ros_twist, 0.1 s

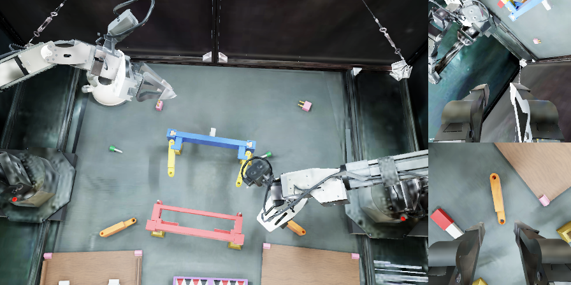R -58 -199 94, -6 -17 -98, -71 70 -7, 35. L 140 84 333, 0 -89 -46, 75 31 -59, 27. Camera -184 -12 924, 35 0 -94, 4 -100 1

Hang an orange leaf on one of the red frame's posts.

right_twist: {linear: {x: -0.034, y: -0.059, z: -0.105}, angular: {x: -0.10, y: 0.21, z: 0.33}}
right_gripper: {position: 0.036}
left_twist: {linear: {x: 0.000, y: 0.000, z: 0.000}, angular: {x: 0.00, y: 0.00, z: 0.00}}
left_gripper: {position: 0.028}
